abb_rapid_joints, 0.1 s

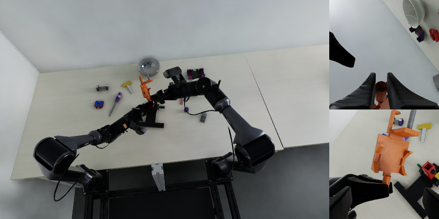R joints 24 78 -67 46 51 -27, 288 -45 311, 32 72 -62, 58 -66 -47, 83. L joints -39 86 -26 19 -52 106, 281 7 242, 61 -78 -10, 30 35 -89, 13. Camera -156 -33 998, 47 -3 -88, -9 -100 -1
T_ROB_R: MoveAbsJ [24.4,78.0,-66.8,46.3,50.8,-27.0], vmax, fine, tool0;
T_ROB_R: g_MoveTo 83.3;
T_ROB_L: MoveAbsJ [-39.4,86.3,-26.0,19.0,-51.8,105.7], vmax, fine, tool0;
T_ROB_L: g_MoveTo 13.3;

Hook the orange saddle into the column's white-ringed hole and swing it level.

T_ROB_R: MoveAbsJ [20.7,84.6,-69.4,58.2,55.8,-34.1], vmax, fine, tool0;
T_ROB_R: g_MoveTo 84.8;
T_ROB_L: MoveAbsJ [-39.2,86.7,-25.1,19.5,-55.8,106.3], vmax, fine, tool0;
T_ROB_L: g_MoveTo 0.0;
